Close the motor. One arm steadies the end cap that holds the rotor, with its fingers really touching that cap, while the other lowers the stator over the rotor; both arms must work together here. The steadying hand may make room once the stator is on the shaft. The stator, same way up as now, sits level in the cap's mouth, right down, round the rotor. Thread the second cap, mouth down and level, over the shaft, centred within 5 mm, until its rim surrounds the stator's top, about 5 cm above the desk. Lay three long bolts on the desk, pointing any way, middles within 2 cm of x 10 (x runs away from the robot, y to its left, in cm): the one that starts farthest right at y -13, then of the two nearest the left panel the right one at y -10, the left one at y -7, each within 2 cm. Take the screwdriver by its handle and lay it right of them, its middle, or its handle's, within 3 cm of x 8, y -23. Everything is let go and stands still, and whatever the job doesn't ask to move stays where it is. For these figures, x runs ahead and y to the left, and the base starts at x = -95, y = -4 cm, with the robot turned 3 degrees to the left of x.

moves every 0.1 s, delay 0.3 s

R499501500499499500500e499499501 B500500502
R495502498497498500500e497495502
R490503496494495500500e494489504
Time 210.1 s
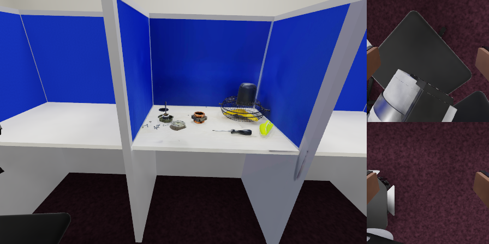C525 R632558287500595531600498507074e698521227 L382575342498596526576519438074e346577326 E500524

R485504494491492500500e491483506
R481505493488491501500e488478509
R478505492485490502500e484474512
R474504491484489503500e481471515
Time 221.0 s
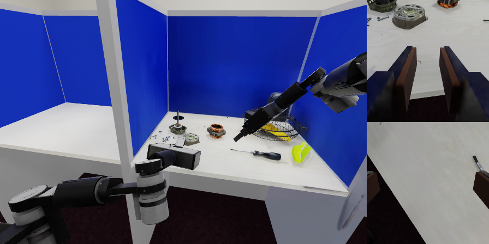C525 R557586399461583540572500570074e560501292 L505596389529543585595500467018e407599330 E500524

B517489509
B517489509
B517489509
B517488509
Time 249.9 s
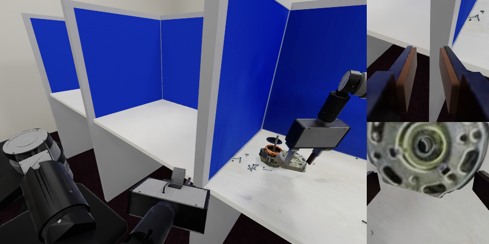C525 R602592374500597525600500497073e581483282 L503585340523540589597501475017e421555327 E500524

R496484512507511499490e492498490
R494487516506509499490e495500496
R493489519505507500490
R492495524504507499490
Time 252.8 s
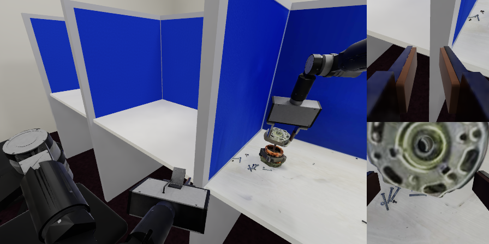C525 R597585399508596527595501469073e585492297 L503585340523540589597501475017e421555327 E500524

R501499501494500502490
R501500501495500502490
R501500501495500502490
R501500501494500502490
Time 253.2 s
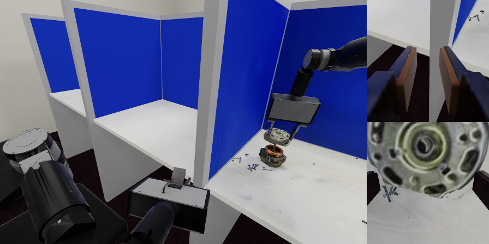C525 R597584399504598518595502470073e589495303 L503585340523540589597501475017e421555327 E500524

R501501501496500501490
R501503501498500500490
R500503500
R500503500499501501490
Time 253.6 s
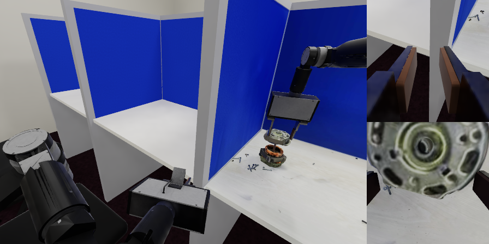C525 R597584399502599511595502470073e592498307 L503585340523540589597501475017e421555327 E500524

hold
hold
hold
hold
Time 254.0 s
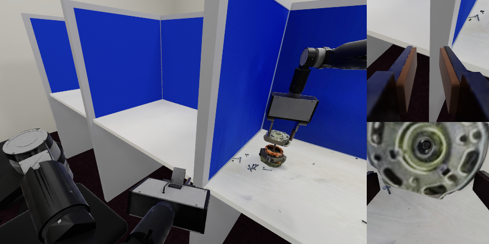C525 R597585399501600509595502469073e592499308 L503585340523540589597501475017e421555327 E500524

R501504501
R501508501499500499490
R500510500
R500510500
R500513499
R499517499
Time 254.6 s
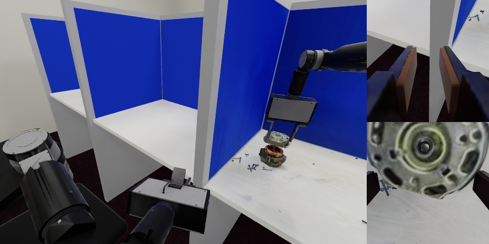C525 R598588399502600509595501469073e592500309 L503585340523540589597501475017e421555327 E500524

R499519499
R500519499
R500515500
R500511500
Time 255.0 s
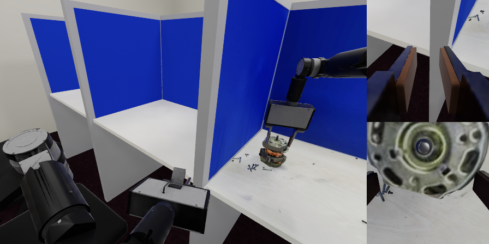C525 R597595399502600509595501469073e592501310 L503585340523540589597501475017e421555327 E500524

R500508499
R499506499
R499504500
hold
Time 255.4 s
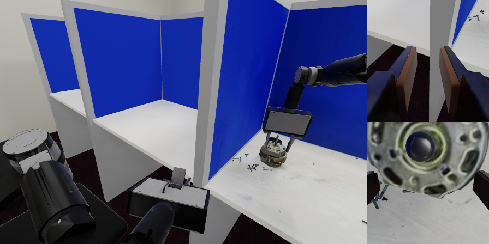C525 R598600399502600509595501469073e591503311 L503585340523540589597501475017e421555327 E500524

hold
hold
R500500500500499500514
hold
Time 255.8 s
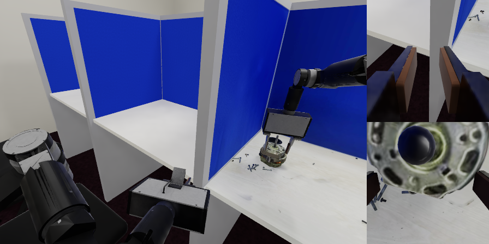C525 R597601399502600509595501469073e591503311 L503585340523540589597501475017e421555327 E500524

hold
hold
hold
hold
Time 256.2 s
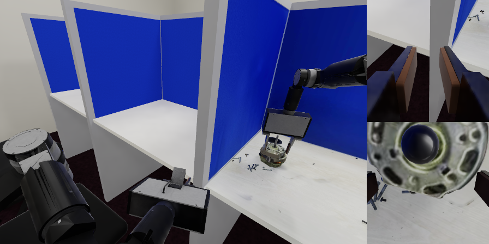C525 R597601399502600509595501469075e591503311 L503585340523540589597501475017e421555327 E500524

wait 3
R500497500
R500493499
R500493499
R500493500
R500496500
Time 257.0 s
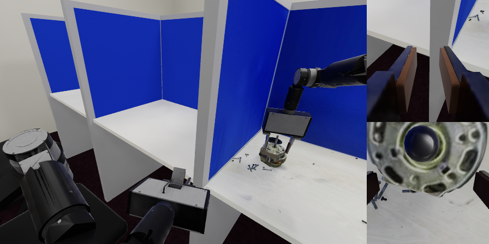C525 R597599399502600508595501470074e591502311 L503585340523540589597501475017e421555327 E500524

hold
hold
hold
R497499493499505501500
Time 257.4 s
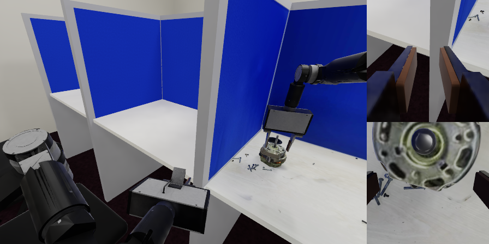C525 R597597399502600509595501470074e591501310 L503585340523540589597501475017e421555327 E500524

R495498486499509501500
R492499483499516500500
R490499482498523500500
R492499488499532501493
R495500492499539502493
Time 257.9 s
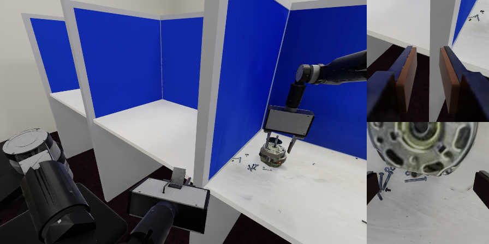C525 R595597393502600507589501455074e588500308 L503585340523540589597501475017e421555327 E500524

R495502492499542502493
R493502493499545502495
R493502494499545502493
R495504495499545502494
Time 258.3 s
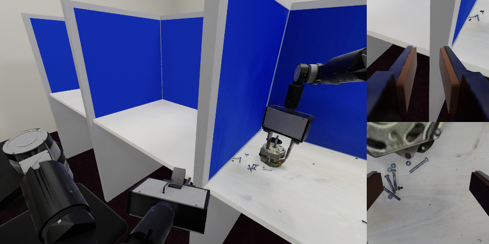C525 R592597389502600503548502412065e581500305 L503585340523540589597501475017e421555327 E500524

R495505496500545502494
R496506498501545502495
R497507499501545502495e494501498
R497507500502545502500e495500498
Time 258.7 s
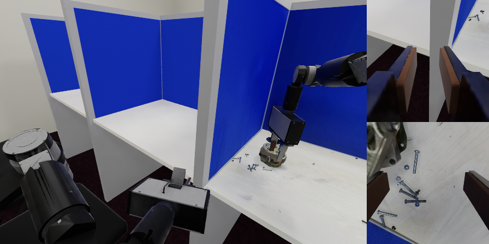C525 R590598386500600501477501403056e574503305 L503585340523540589597501475017e421555327 E500524

R497508501502545502495
R498509502502545502500
R499512503502542502500
R500514503502539501500e493506501
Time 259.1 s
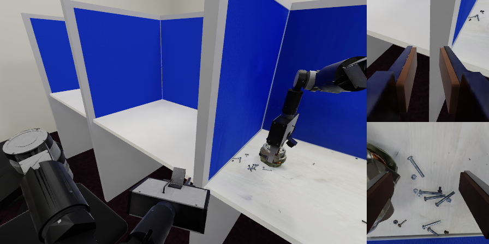C525 R588601386498600505417501444049e570505304 L503585340523540589597501475017e421555327 E500524

R501515504501532500500e495506502
R500514503501525500500
R501511503501517500500
R500507502500510500500
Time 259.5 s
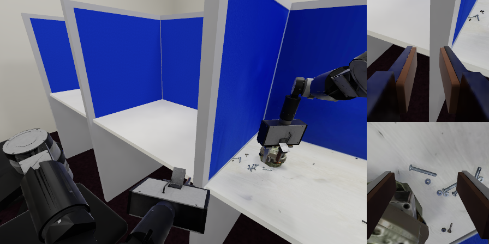C525 R588608388501600508400500506048e565508304 L503585340523540589597501475017e421555327 E500524

R500504500500505500500
hold
hold
hold
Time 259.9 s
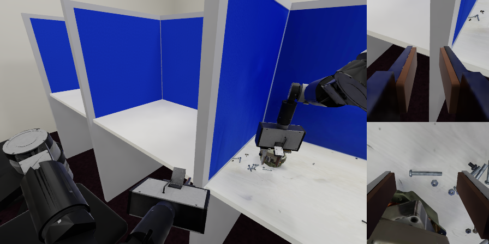C525 R588610389502600509402500520048e563511305 L503585340523540589597501475017e421555327 E500524

R500505502
R501511503500499500500
R501515502
R501516502
R501511501
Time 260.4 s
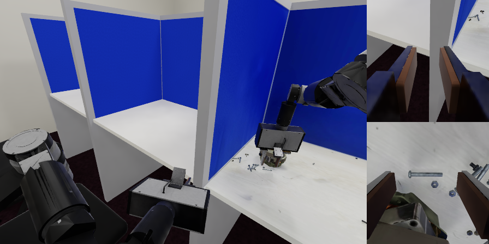C525 R589613390502600509402500519048e563512306 L503585340523540589597501475017e421555327 E500524

R500506500
R500505500
R500505500
R500503500
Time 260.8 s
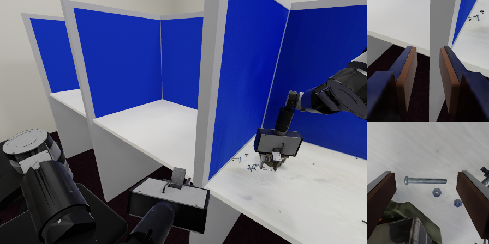C525 R589617390502600509402500519048e563514308 L503585340523540589597501475017e421555327 E500524

hold
hold
hold
hold
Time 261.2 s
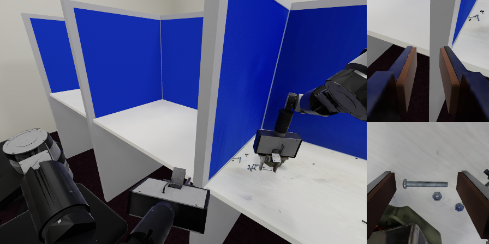C525 R589618390502600509402500519048e563514308 L503585340523540589597501475017e421555327 E500524

R500501500
R500501500500499500482
R500501500500499500482
R500501500500500500494
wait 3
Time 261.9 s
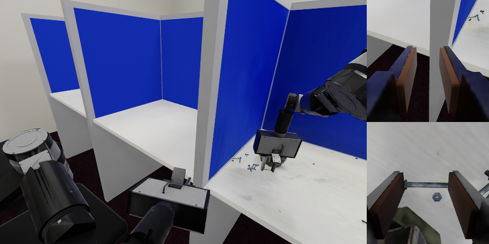C525 R589619390502600509402500518034e564514308 L503585340523540589597501475017e421555327 E500524

R500500500500500500506
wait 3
R500493499
R500486498
R505482492500495500500
R509481486500490500500
R519490473500481500500
R529498461500472500500
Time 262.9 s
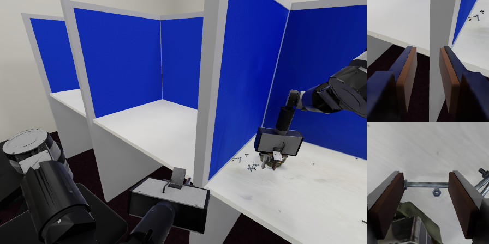C525 R590614388502600508401500515034e565510306 L503585340523540589597501475017e421555327 E500524

R532500456500469501500e536461479
R533501455500468501500e546460478
R532500454500468501500
R532500454500468501500
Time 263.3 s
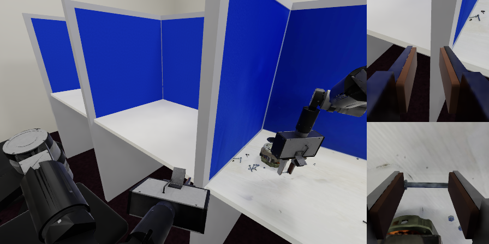C525 R604612370498600508405501468032e576497297 L503585340523540589597501475017e421555327 E500524

R531500457500470501500
R500500500500500500500
R500500500500500500500
R511502486500488499500
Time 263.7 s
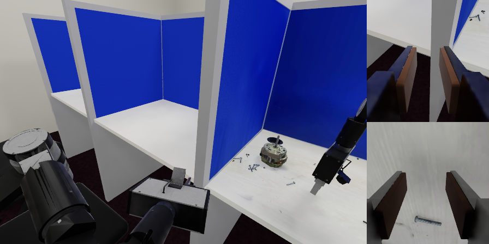C525 R617612353495600506428500430030e589486291 L503585340523540589597501475017e421555327 E500524

R502499496
hold
hold
R499500503500496500514
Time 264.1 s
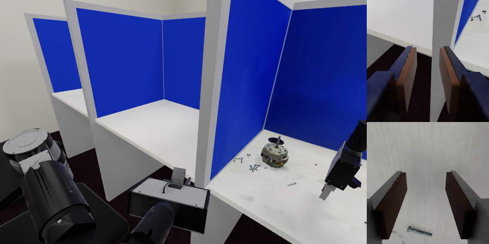C525 R617612353495600506428501430030e593484289 L503585340523540589597501475017e421555327 E500524

R497500506500492499513
R493500511500485499496
R491499515499478499495
R488499519499472498492
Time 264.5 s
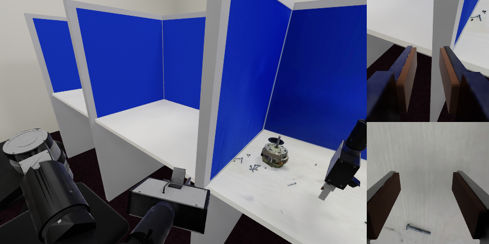C525 R617612354495600506433501426044e594485290 L503585340523540589597501475017e421555327 E500524

R486499523499467497493
R486499524499466497491e495512516
R486499524499466498492e494513516
R488500520499472498493
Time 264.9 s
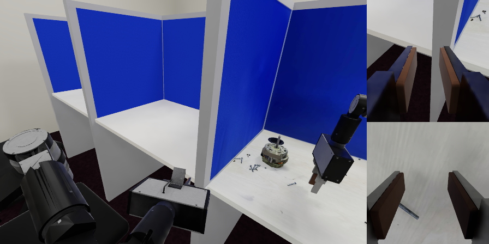C525 R611612362497600502471501404032e594487294 L503585340523540589597501475017e421555327 E500524

R490500516500478498495
R494500511500486499500
R496500507500492499500
R498500503500495499500
